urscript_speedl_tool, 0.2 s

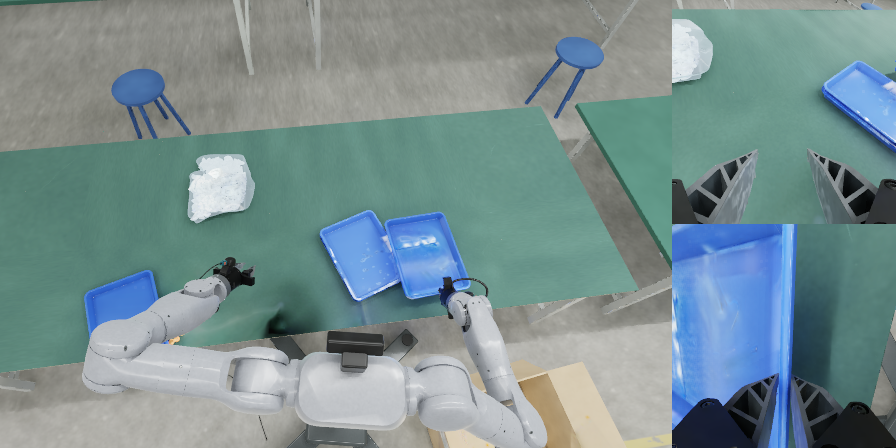R 401 1306 439, -9 86 50, 17 51 -85, 7. L -267 1191 484, 34 65 68, 94 -17 -30, 39. Camera 1406, 2 88 48, 100 -2 0

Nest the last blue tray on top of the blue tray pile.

speedl(in_tool([-0.130, -0.046, 0.020, -0.01, -0.12, -0.15]), a=5) # right
rq_move(255) # right
speedl(in_tool([0.000, 0.000, 0.000, 0.00, 0.00, 0.00]), a=5) # left
rq_move(134) # left
